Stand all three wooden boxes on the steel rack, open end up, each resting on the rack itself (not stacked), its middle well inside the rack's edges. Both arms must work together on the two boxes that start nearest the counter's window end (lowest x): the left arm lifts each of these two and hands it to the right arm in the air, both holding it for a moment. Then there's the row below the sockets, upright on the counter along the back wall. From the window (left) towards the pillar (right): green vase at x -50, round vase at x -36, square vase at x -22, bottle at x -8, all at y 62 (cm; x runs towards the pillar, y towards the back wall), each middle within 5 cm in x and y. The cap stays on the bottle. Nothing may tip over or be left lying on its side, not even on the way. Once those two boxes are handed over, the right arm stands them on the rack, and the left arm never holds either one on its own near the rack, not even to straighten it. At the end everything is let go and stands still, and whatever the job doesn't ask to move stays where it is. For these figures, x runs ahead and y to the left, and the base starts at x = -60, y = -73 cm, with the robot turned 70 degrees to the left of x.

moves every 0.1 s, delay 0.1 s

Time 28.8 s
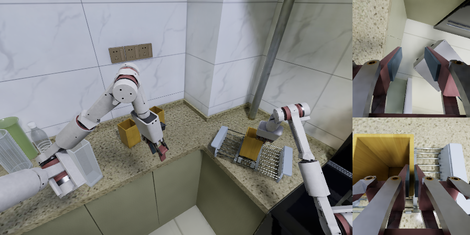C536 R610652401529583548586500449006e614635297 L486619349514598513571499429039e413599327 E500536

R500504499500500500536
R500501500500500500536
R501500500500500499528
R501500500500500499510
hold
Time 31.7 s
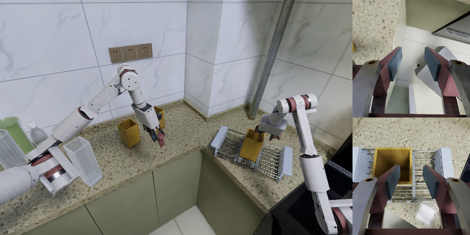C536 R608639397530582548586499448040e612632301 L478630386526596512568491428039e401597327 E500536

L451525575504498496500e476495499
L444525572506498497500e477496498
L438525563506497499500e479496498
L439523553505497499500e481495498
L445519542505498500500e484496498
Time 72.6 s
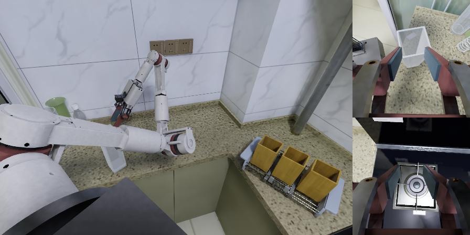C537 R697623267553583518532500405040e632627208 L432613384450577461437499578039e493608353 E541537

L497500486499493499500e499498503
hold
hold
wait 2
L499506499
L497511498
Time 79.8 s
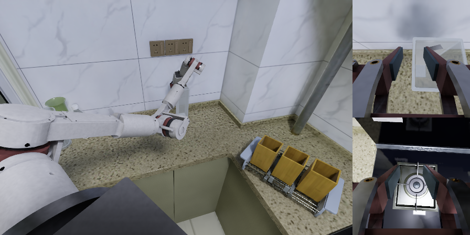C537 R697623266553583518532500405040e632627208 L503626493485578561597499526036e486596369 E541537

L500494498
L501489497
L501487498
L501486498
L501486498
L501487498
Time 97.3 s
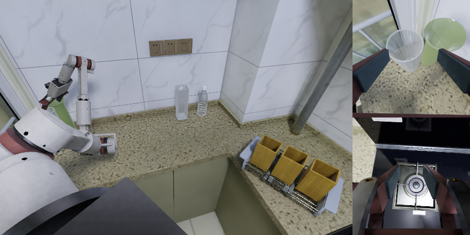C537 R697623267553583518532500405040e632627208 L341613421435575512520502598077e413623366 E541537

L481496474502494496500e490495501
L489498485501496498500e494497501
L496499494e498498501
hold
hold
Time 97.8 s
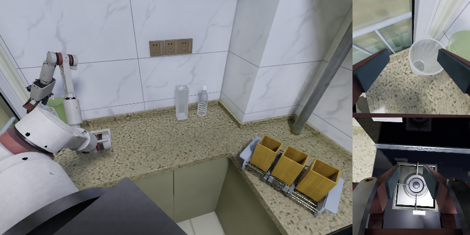C537 R697623267553583518532500405040e632627208 L335612414438578509514499599077e410622366 E541537

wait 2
L498505500500500500463
L496511501500500500463
L495514500499500500473
L495514499499500500492
L496513500
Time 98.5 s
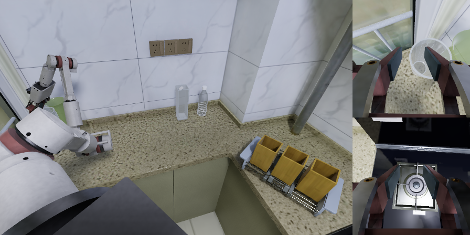C537 R697623267553583518532500405040e632627208 L333616414437577509514500599039e410624364 E541537

L497509500
L497509500
L496512500
L495514500
L495513500
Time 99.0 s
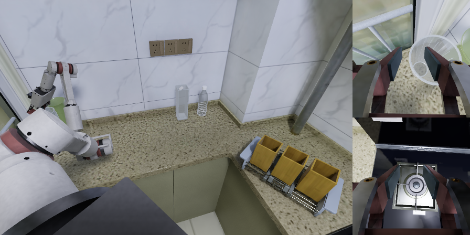C537 R697623267553583518532500405040e632627208 L331622414437577509514500599039e411627362 E541537

L496513499
L497509499
L499504500500500499460
L500501500500500500460
L500500500500500500473
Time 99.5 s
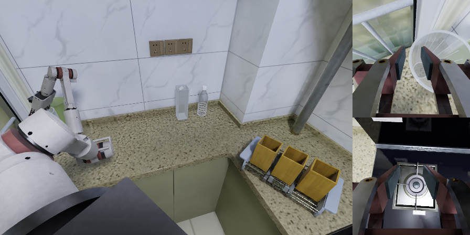C537 R697623267553583518532500405040e632627208 L330625414437577509515500599011e411629360 E541537

L500500500501500500490
L500500500500500500490
L500500500500500500490
L500493500
L500489500
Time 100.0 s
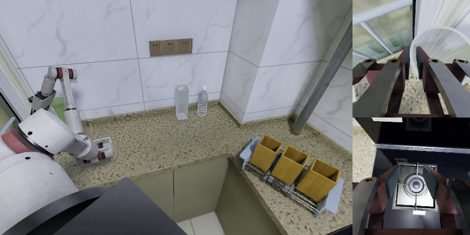C537 R697623267553583518532500405040e632627208 L330626414438578509515500599010e411628360 E541537

L500487500
L500486500
L499485501
L499484501
L499484501
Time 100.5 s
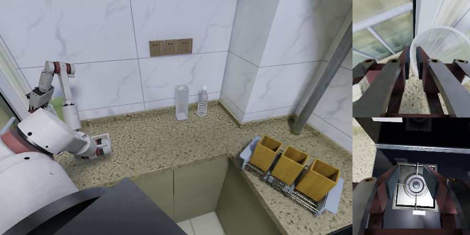C537 R697623267553583518532500405040e632627208 L330620413439579509516501599010e409625363 E541537

L499486501
L499492501
L500497500
hold
hold
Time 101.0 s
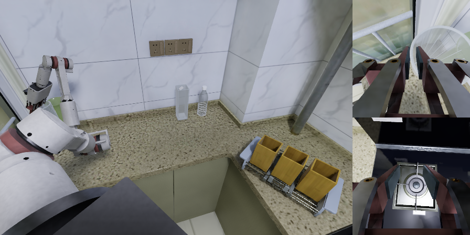C537 R697623267553583518532500405040e632627208 L330616414439578509516501599010e410621367 E541537

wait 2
L520487508500505500491e508495508
L563459522499519499491e526482524
L591437527500528500491e539470535
L573446519503522500491e532473528
L531476508503509500491e514487512
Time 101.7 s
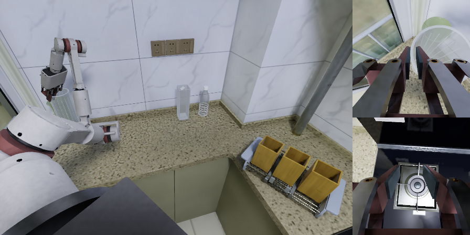C537 R697623266553583518532500405040e632627208 L361595422445579528546501589009e419615374 E541537

L505495501
hold
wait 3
L502503505499503500491e503500501
L509510517496509499491e511500502
L520518532494516497491e520498503
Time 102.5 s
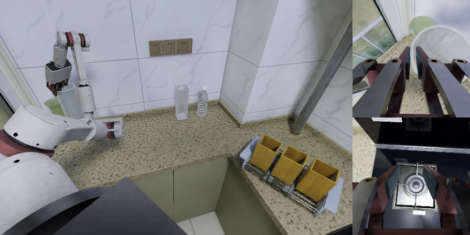C537 R697623267553583518532500405040e632627208 L364597427448580530555504583009e426612377 E541537

L532525547492524497491e530497504
L547530558492531496491e538495504
L564534565493536495491e545492503
L580533569495540496492e549489502
L597530569497542495492e551485501
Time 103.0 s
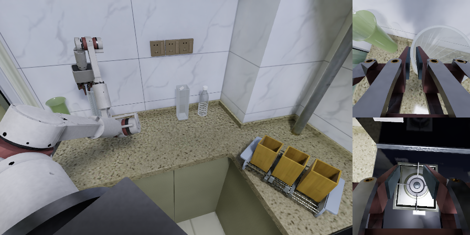C537 R697623267553583518532500405040e632627208 L397613461479587545595507530009e446608378 E541537

L610523564500542494491e551481500
L617514556504541495491e550479498
L617505545506537495491e546479496
L611497533507532495491e540479495
L596492523507526495491e533481495
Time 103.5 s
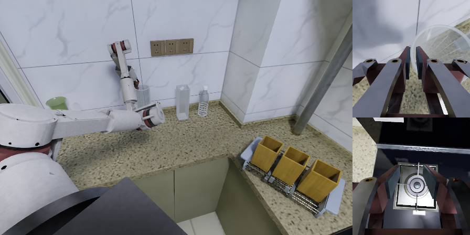C537 R697623266553583518532500405040e632627207 L457618486523582553592500461009e468599377 E541537

L573492514506519496492e524485495
L543494507504511498492e514492497
L516497502501504499491e505497499
L503499500
hold
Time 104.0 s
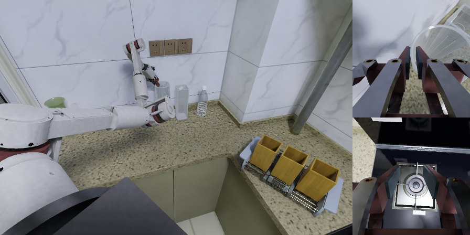C537 R697623267553583518532500405040e632627208 L473616489533579552586499448009e475595375 E541537

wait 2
L500505500
L500512500
L499515500
L499515499e492515496
L499514499e491516496
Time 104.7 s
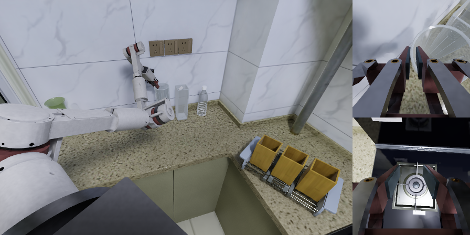C537 R697623267553583518532500405040e632627208 L473621489533578552585498448009e474597375 E541537

L498514499
L498511500
L500509500
L501507500
L500507499
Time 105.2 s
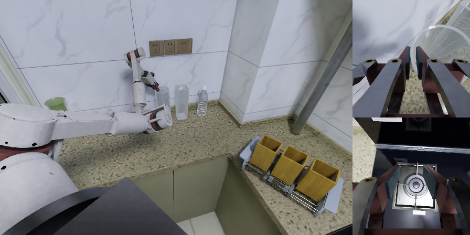C537 R697623266553583518532500405040e632627208 L472625489533578553586499449009e472602373 E541537

L500505499500500501532
L500502500500500501532
L500502500500501500526
L500502499500501500508
hold
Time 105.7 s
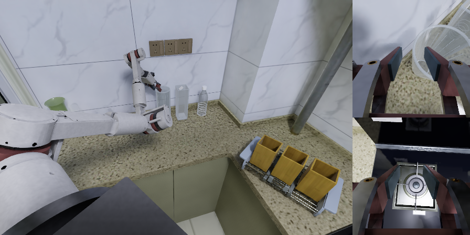C537 R697623266553583518532500405040e632627208 L472625490533577554586499449039e472602373 E541537

hold
hold
L500495498
L499489497
L498486498
L498486498e495499503
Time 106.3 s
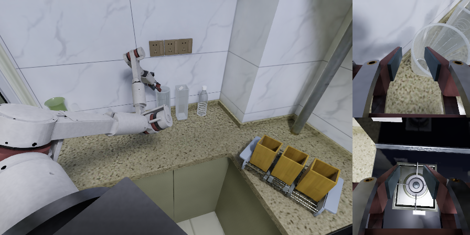C537 R697623266553583518532500405040e632627208 L472623488533578553586498449039e472602374 E541537

L498486497e494500503
L498492498
L499492499
L498489497
L498487497
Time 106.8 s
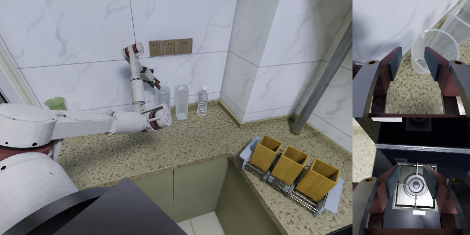C537 R697623266553583518532500405040e632627208 L471617487533578553585499448039e471600375 E541537

L498486497
L498486497e494499504
L499491499e492502503
L498498500
hold
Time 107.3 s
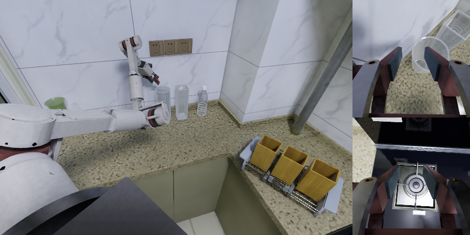C537 R697623266553583518532500405040e632627208 L470611486533577554586499449039e467599377 E541537

hold
hold
L453512497497492504500e485505504
L350531480490476513500e453513511
L382523483492481510500e462509509
L371515466491477510500e455508508
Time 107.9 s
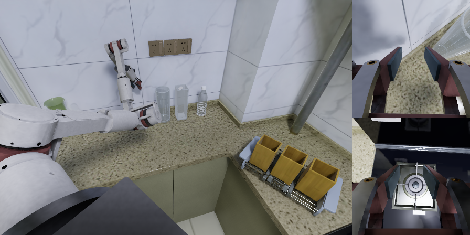C537 R697623268553583518532500405040e632627208 L429619481511585551595506470039e458602379 E541537

L362512453490475511500e451507507
L428503475496487505500e474503503
L488500496
hold
hold
